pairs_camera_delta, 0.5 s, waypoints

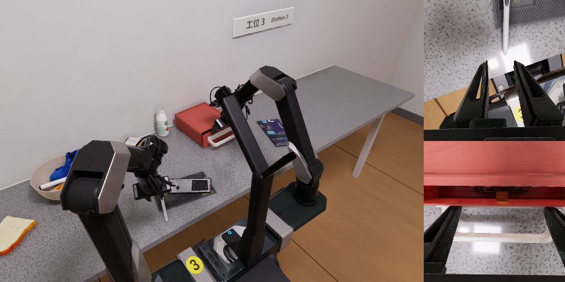R 44 -56 1279, -29 48 83, 77 -39 50, 89. L -177 175 889, -3 54 84, 95 -23 19, 32. Camera 800, 0 -80 -60

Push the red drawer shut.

R: position x=-11 y=-4 z=+15 rotation rx=-0.3 ry=+0.6 rz=-0.1 grip=+1 | L: position x=+0 y=+0 z=+0 grip=+1
